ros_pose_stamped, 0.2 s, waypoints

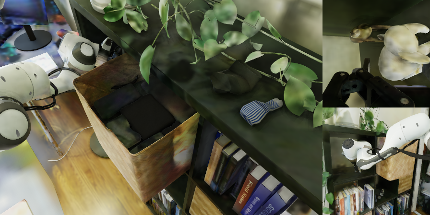R 773 381 197, 69 -45 -56, -56 15 -82, 80. Camera 300 -300 906, 43 50 -75, 75 -66 0
pose: {position: {x: 0.7726, y: 0.3808, z: 0.1973}, orientation: {x: -0.489, y: 0.735, z: -0.432, w: 0.185}}
gripper: {position: 0.0804}

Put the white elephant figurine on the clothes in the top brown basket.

pose: {position: {x: 0.7832, y: 0.3734, z: 0.1867}, orientation: {x: -0.472, y: 0.752, z: -0.423, w: 0.179}}
gripper: {position: 0.0798}
